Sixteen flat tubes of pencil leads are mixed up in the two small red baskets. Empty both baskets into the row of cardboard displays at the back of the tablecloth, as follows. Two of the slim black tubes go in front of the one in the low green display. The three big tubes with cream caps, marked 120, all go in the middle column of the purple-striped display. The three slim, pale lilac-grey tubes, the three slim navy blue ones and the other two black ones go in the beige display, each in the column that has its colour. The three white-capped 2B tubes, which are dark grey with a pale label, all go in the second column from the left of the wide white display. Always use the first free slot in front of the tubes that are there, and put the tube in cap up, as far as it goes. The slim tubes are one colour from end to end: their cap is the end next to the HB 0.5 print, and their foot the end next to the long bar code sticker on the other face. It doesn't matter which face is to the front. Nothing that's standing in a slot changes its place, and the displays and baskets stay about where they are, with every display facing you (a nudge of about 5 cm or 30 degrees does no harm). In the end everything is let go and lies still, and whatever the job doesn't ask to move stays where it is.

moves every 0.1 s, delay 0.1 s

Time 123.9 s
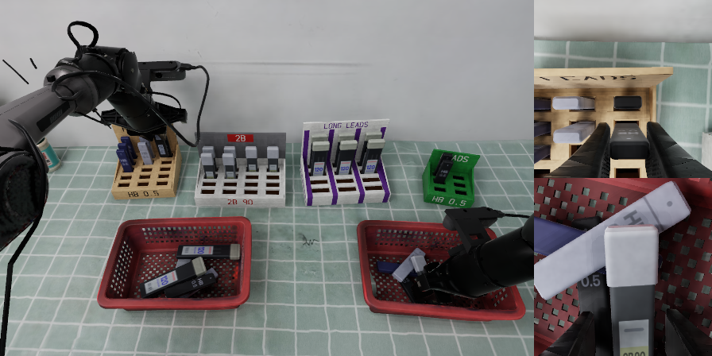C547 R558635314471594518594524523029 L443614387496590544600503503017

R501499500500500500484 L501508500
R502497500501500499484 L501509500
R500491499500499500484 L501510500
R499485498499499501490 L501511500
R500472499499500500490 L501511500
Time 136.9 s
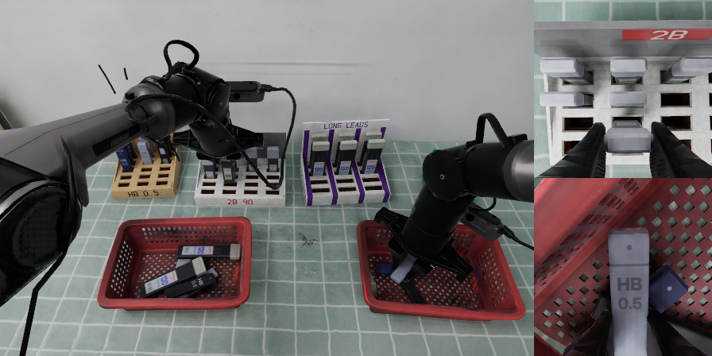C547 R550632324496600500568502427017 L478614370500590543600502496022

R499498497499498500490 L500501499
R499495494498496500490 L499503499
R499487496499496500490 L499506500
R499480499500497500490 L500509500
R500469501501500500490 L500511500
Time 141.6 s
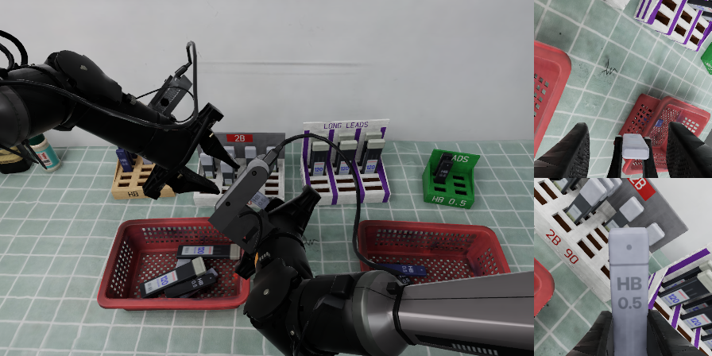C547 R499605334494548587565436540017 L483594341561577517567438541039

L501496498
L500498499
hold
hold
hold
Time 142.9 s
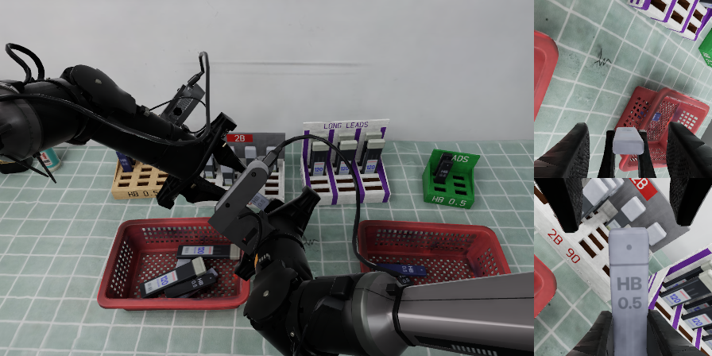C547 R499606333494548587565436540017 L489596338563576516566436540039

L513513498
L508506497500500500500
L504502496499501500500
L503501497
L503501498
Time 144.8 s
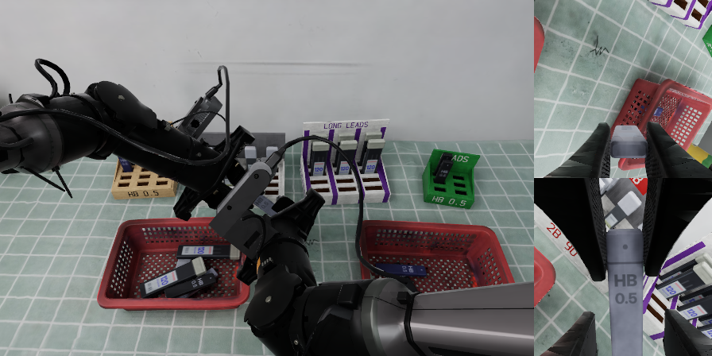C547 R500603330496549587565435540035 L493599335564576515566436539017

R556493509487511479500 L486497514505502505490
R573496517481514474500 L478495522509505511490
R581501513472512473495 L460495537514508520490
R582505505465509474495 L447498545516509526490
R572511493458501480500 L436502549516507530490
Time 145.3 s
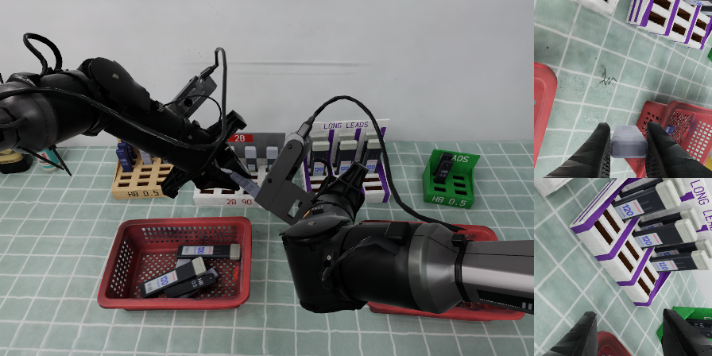C547 R525603333524565572547427549032 L486596344555581521576441528017

R563513485454496486500 L430505549516506531490
R547514479454488496500 L428507548515505532490
R536513476455482504500 L426507548514505532490
R521510478460477514500 L427508546513505531490
R512507481465474522500 L428507544512505530490
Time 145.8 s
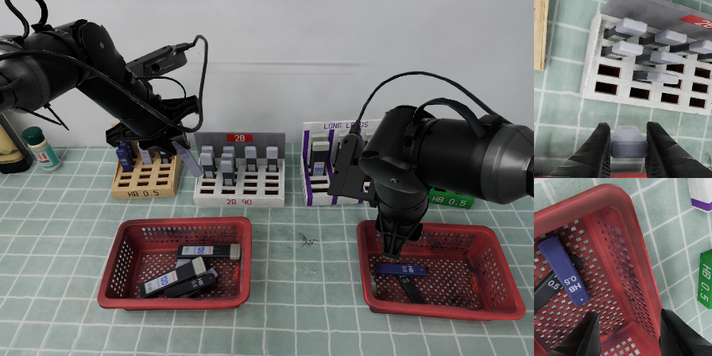C547 R549608327531592525531465589031 L459598363521591535596473512017

R503505488475476524500 L440511536510505525490
R497504494484478525500 L451515529508505520490
R494509498492486518500 L467521519506504513490
R493515501497491512500 L477525512504502508490
R493519500499496506500 L485522507502501504490
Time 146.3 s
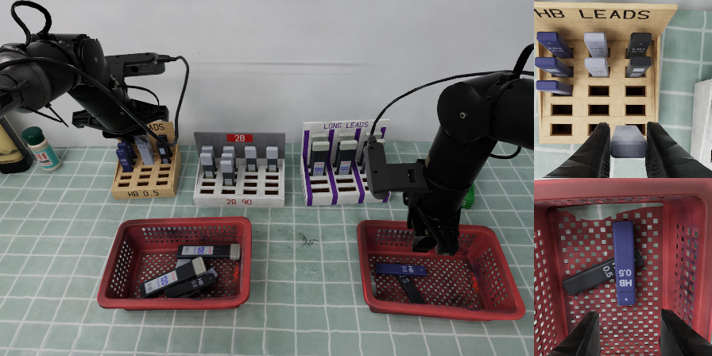C547 R553612323502600500509500600031 L440605374499590543600499505017

R494519501500498504500 L489518504501501503490
R495512501500499503500 L492510503
R496506501 L494505503
R496502501 L494503502
R497501501 L494502502
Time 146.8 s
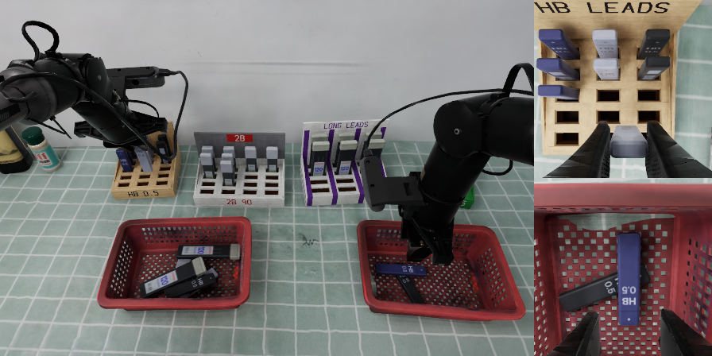C547 R552617323500600499506501600031 L438610375498590544600501504017

R497501501 L494502502
R497501501 L494502502
R498500501 L495502501
L497502501
L498501500
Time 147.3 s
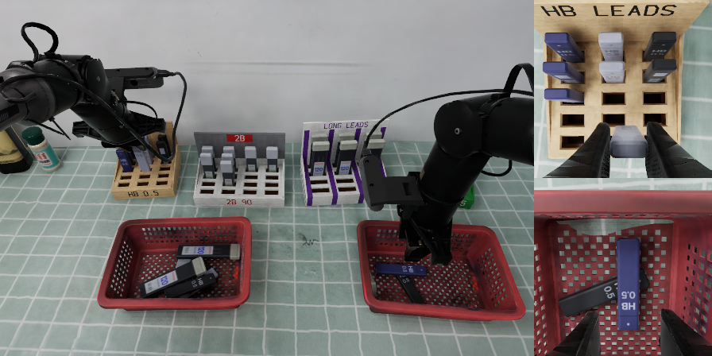C547 R552617323498600499506501600031 L437610375497589545600502504017

hold
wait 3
R497502499507502497500 L500500501
R495503498515503495500 L499500501498500500490
R495514499514503495500 L498500509498499498490
R495523502511501496500 L498499515499498497490
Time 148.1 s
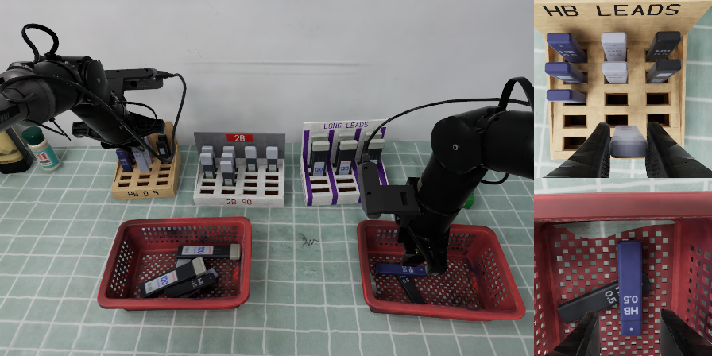C547 R551620322501600506508494600031 L436611376496590544600502503017

R499529506506501498500 L498500514499498497490
R502531507503501499500 L499503511499499497490
R502526506 L501506507500499498490
R502520505 L502508505501500498490
R501514504 L502506503
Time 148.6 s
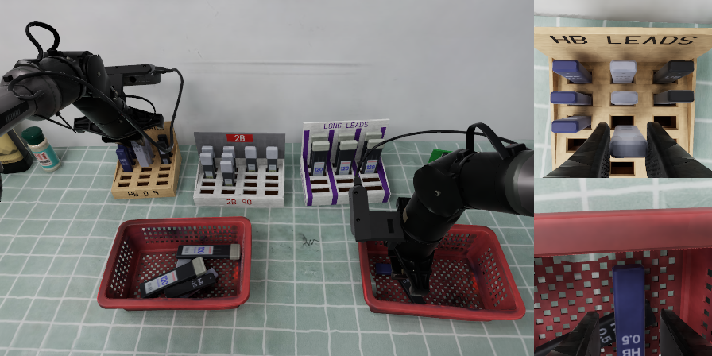C547 R550631323502599512508488599031 L434612381497590544600501505017

R501510503 L502505502
R502507502 L500503501500500500490
R502505502 L498502501500500502490
R499503500500499500500 L498501500
R497502499
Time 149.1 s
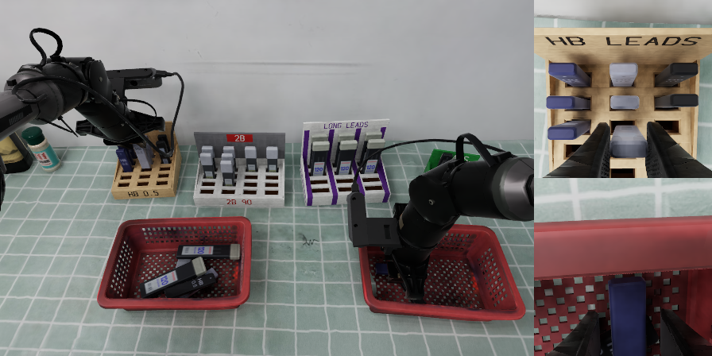C547 R550635324502599512509487599031 L434614381497589545600501504017

R498501498500499500469
R498500499500499500469
R498500499500499500483
R498500499500499500483
R498500499500499500483
R500498501501500500490
R502495503502501499490 L501500501
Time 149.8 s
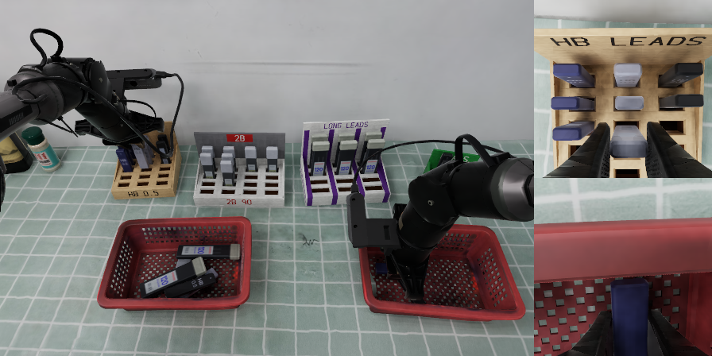C547 R550635324502599512508487599018 L434614381496589545600502504017

R501488500501500499490 L500503501
R500482498499500500490 L500506501
R500469497 L500508501
R500458498 L500510500
R498455501 L500511500
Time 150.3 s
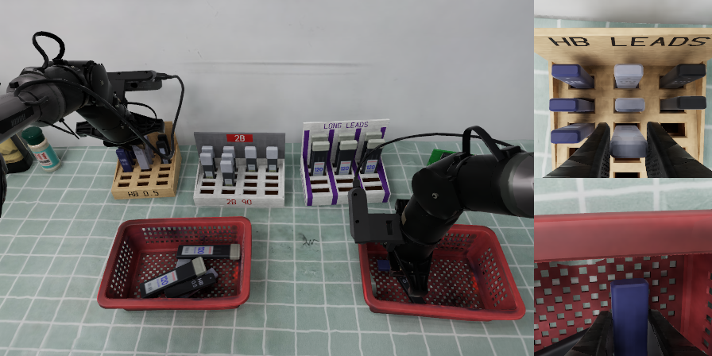C547 R550630323502599512508488599018 L434616382496589545600502504017

R497458501501499501490 L500511501
R498471501 L500508501
R499481500 L501506500
R499489500 L501503500
R500491500
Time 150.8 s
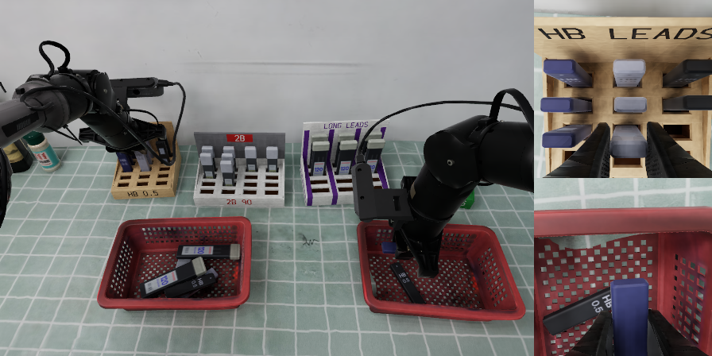C547 R549619324502599512507488599018 L434619382496589545600502504017

R500492501
R499492501
R499492501
R499493501
R500494501
R500496501
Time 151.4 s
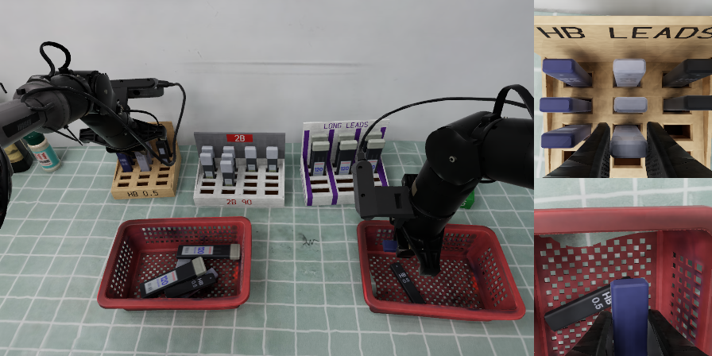C547 R549618324502599513507487599017 L434619382496589545600502504017

hold
hold
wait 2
R497500501500504501490 L500502500
R494499502501507502490 L500504500
R484496509502523507490 L501507500
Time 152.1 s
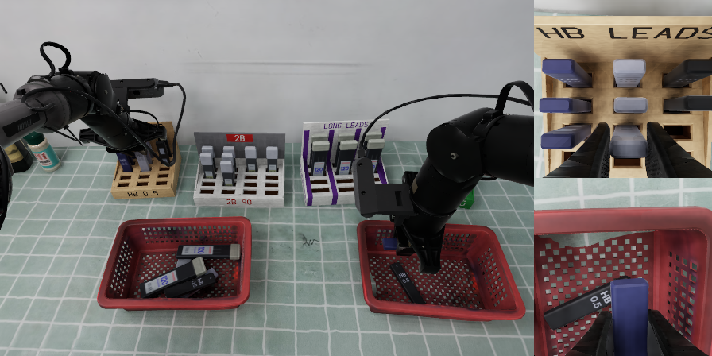C547 R549617324501599513509487599017 L434619382496589545600502505017

R476494514502537511490 L502508499
R468491519501550516490 L502506499
R464492520500557520490 L502503499
R461492520498560522490 L501501500500501500514
R460491521496561523490 L501500500500501500511
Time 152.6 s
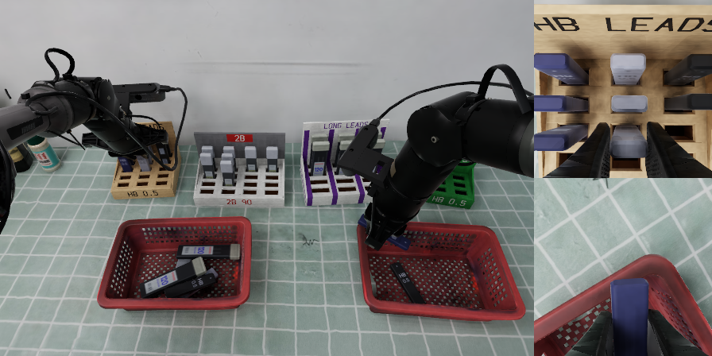C547 R537613329493598517563491577017 L434621382496589545600502505018

R459489522495561524490 L501494495499501500507
R459488521494560525490 L501487490
R458488520491560526490 L501476484498499499500
R458488519490559527490 L502466480499497498500
R458487518488558528490 L512465483501495494500
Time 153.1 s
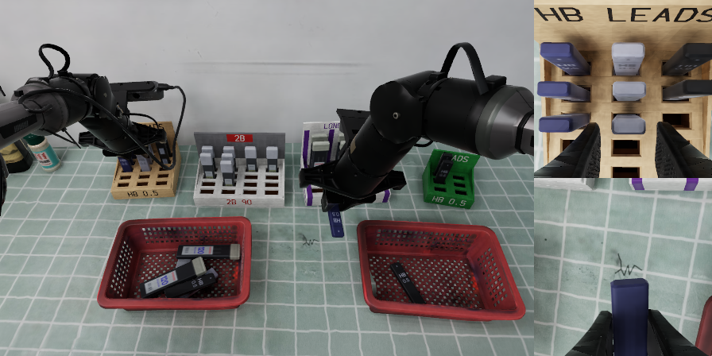C547 R518607337478595521598522503017 L434618379496590544600502505027

R458487516486557528490 L522469486503493489500
R458487515484555529490 L541469482502486479500
R459486514483554529490 L556467477501479469500
R466489511485544524490 L566464472499474462513
R473492509487535520490 L569463469497473458513
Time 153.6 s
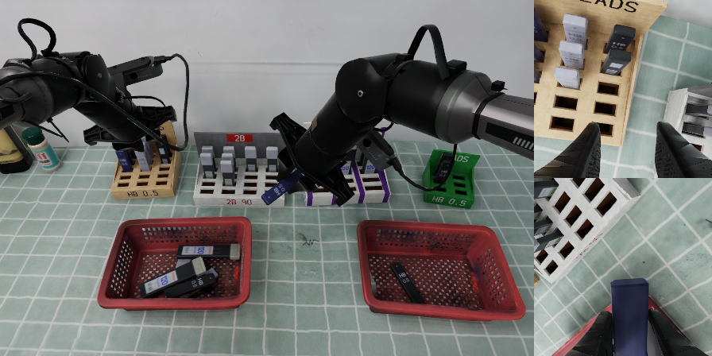C547 R501599343462589526557544430017 L448605372508588547595479522030

R483497507492521512490 L568464465494472456506
R490500506496512507490 L567465462491472455500
R496502505499505503490 L565468458487470453500
R497503504 L563470455484469451500
R498503504 L555474453480467451500
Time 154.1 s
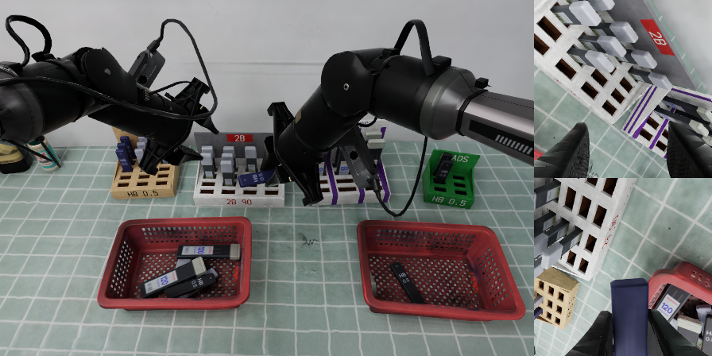C547 R495597345458586527532542415017 L476592357539579548551438560039

R498503504 L548478452477466451500
R498503504 L535486459477469458500
R499502502 L524492465478472464500
L513495479485481476500
L506496488491488485500
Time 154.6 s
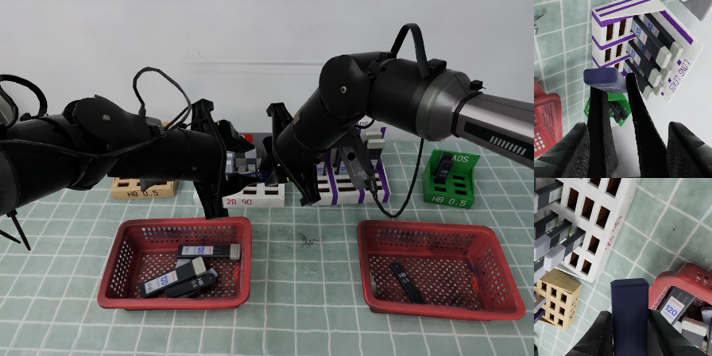C547 R495597346457586528531543415017 L492587340559564549483450585039

L502495496497494493500
L501495498499497496500
L501495499
L501495498
L501495498
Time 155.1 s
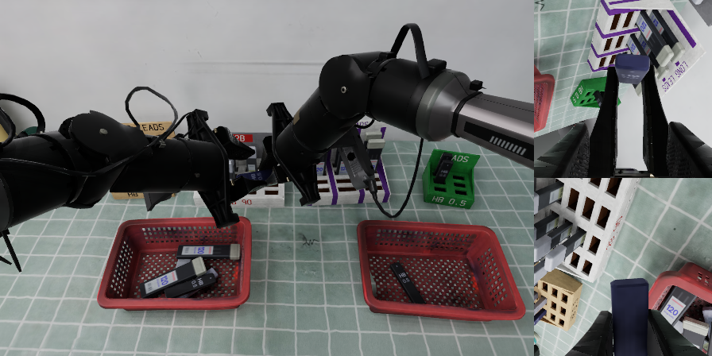C547 R495597346457586528531543415017 L493587338560562551472456586039

L501495498
L501497499
L501498499
hold
hold
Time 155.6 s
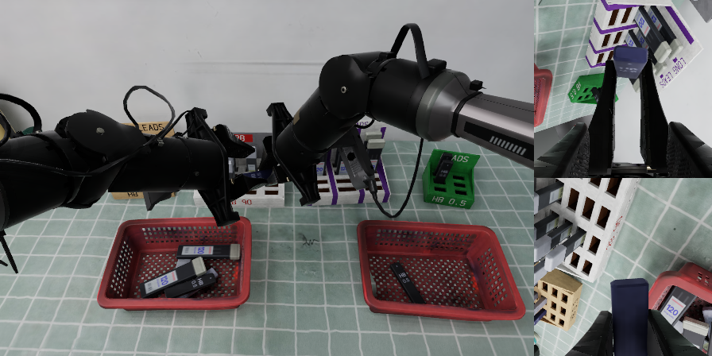C547 R495597346457586528531543415017 L493586338561561552471457585039

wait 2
L500506501501502503500
L499511502503503505500
L495518507503502505500
L491525512502500505500
L490529515501499503500
L489530516
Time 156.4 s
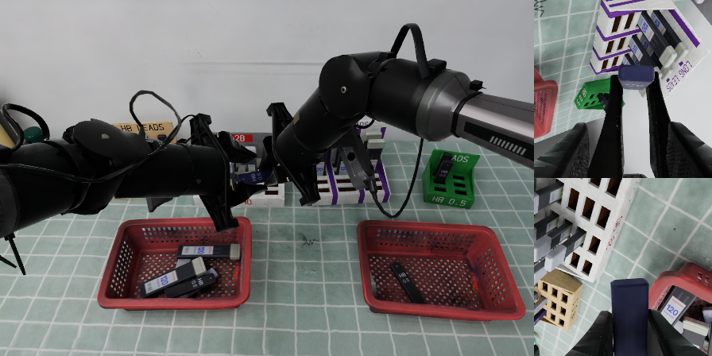C547 R495597346457586528531543415017 L493590339560561551475453585039

L493524512500500501500
L497519507499501500500
L498512504
L497509503
L496504503500499500500
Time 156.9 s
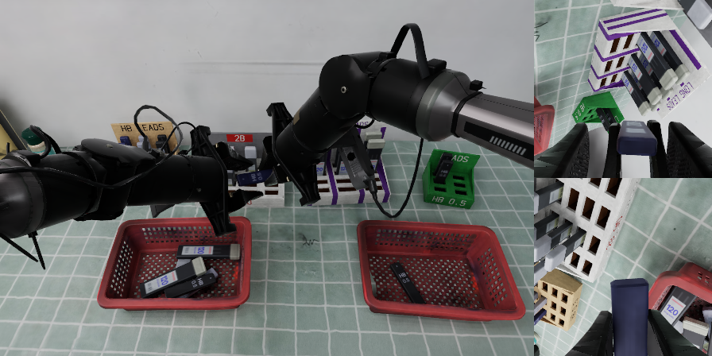C547 R495597346457586528531543415017 L492596342560561551475453585039

L494501505500497500500
L495502504500497500461
L495502504500497501461
L495502503500498501477
L495503503500498501484
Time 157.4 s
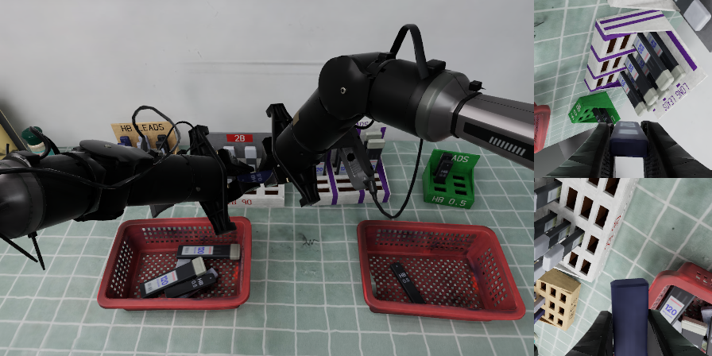C547 R495598346457586528531543415017 L491596342560560552473453584017

L495503503500499501484
L495503503500499501484
L497502502
L497502502
R502497498499500499519 L497502501
R504495495498500499519 L497502501
R514490493500497496514 L498502501
R524485492501495493500
R535489489504487488500 L502500500
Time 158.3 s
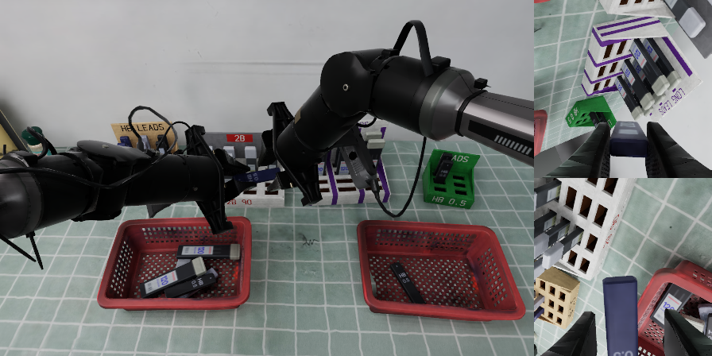C547 R496596345457586527532543416035 L490597343559561553472453584017

R543499486505480484500
R556515480505466476500 L499499506505508507490
R567526475505456470500 L496497512511514513490
R574530468503449467496 L487496521519525524490
R575530464501446467500 L480496527524533532490
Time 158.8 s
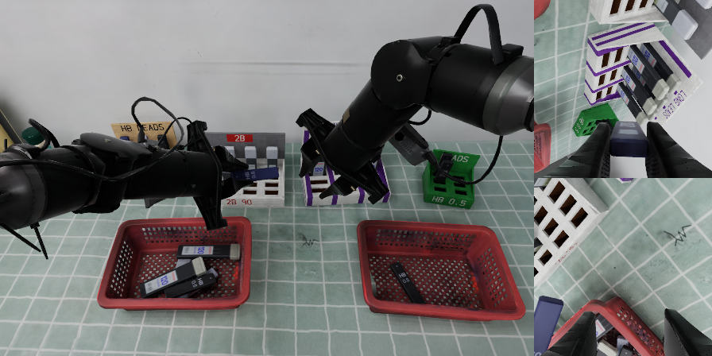C547 R512596339468592523565539434035 L489597345558562553480448583017

R573527460497444471500 L468500530525538540490
R572524457494443473500 L458504530525539544490
R563521458492449478500 L445508530521538547490
R555519460490455482500 L436509530518537549490
R538521472492469488500 L428508528513533548490
